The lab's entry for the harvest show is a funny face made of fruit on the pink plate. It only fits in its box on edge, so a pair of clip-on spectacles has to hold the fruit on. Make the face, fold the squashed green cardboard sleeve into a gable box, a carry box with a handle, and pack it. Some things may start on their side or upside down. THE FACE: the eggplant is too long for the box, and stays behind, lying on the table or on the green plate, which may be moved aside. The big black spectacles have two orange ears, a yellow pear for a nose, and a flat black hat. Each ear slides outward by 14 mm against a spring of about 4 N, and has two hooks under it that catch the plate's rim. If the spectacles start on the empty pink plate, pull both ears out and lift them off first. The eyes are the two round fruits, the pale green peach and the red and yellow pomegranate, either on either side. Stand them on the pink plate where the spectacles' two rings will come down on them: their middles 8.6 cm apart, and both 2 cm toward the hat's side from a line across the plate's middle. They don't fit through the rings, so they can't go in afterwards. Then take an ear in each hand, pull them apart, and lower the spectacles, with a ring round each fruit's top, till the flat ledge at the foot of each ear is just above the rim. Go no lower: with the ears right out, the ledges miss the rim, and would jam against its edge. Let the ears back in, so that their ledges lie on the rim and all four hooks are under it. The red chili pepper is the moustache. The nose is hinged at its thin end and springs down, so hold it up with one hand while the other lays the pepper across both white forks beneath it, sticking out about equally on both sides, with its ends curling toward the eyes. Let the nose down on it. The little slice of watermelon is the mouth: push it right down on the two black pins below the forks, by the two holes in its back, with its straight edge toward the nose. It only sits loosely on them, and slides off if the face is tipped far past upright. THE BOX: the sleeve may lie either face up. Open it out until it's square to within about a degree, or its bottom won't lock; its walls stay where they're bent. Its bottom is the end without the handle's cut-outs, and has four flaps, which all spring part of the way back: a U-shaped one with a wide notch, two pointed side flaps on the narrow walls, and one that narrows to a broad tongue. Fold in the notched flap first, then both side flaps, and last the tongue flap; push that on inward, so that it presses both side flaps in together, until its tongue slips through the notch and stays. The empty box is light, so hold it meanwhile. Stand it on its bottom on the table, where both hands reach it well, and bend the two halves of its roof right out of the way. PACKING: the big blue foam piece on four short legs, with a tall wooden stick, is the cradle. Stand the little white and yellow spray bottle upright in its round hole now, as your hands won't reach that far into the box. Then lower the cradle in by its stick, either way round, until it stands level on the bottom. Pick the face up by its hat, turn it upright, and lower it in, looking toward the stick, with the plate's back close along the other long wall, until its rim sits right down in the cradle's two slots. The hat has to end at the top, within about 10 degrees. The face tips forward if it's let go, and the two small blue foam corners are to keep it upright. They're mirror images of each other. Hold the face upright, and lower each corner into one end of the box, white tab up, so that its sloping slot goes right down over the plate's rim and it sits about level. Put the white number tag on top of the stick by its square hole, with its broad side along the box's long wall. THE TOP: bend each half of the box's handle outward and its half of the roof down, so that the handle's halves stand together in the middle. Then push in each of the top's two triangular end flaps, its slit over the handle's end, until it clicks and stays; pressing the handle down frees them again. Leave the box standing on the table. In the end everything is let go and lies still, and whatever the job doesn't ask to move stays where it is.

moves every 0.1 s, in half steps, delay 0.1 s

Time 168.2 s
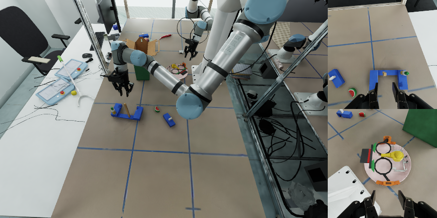C556 R563722548471591472432501573061 L440686400494595469402500519040

L495544480
L495546480
L498538482
L498540484
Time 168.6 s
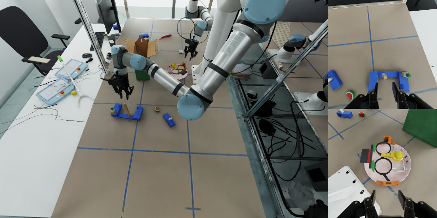C556 R563722548471591472432501573061 L439691398494595469402500519040

L498540484
L498544484
L498546484
L498548484
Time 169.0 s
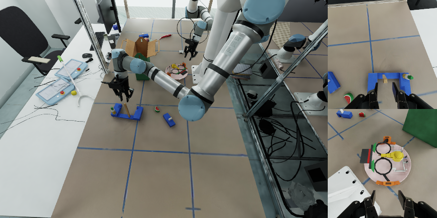C556 R563722548470591472432501573061 L439695396494595469402500519040

L498548484
L498540486
L498534488
L499530490
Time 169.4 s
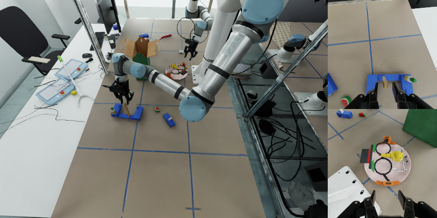C556 R563722548470591472432501573061 L439701394494595469402500519040

L499524492
L499520494
L499514496500500500460
L502510498500500500460
